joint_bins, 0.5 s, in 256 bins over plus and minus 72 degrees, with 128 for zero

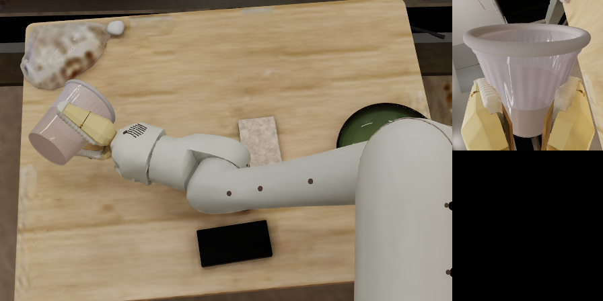R joints -5 67 56 92 -53 -29 -86, 594 253 126, 39 92 -6, -24 3 -97, 98. Camera 159 15 1083, 37 -2 -93, -6 -100 0

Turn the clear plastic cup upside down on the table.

133 125 120 121 128 125 203 159
